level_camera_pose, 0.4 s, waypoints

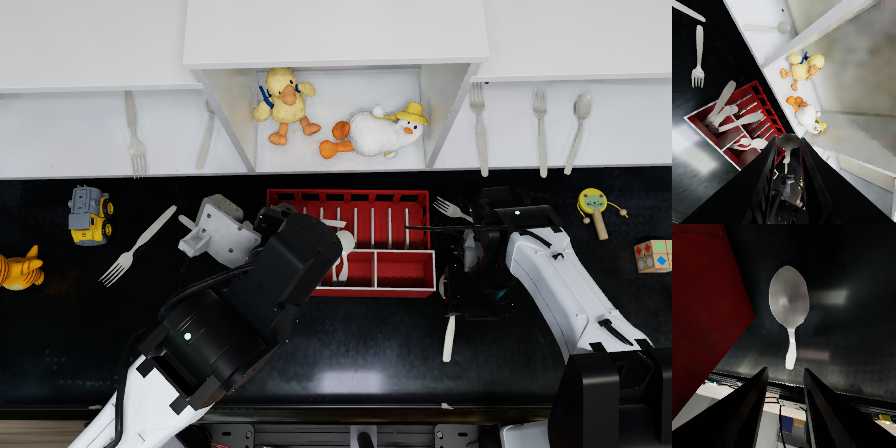R 190 791 68, -20 92 -33, 98 16 -13, 34. L -77 564 165, 0 68 73, 44 -66 61, 23. Camera 848, -2 96 27, 100 2 0
R547698267480592467598516487034 L481641291500568573544434561023

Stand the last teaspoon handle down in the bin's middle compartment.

R547698267480592467598516487033 L500648281506566575595473517018
